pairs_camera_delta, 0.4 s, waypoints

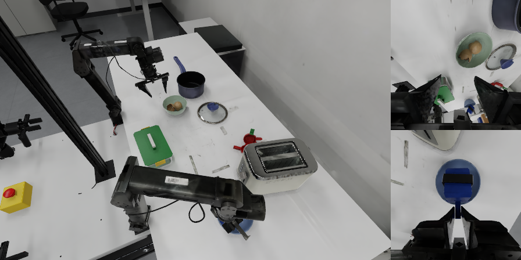R 98 293 641, 9 57 81, 60 62 -50, 12. L -188 -183 985, 25 78 57, 95 -32 2, 75. Camera 798, 0 -63 -78

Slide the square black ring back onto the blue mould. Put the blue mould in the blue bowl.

R: position x=+2 y=+19 z=+22 rotation rx=+0.0 ry=+0.3 rz=+0.4 grip=-12 | L: grip=+1
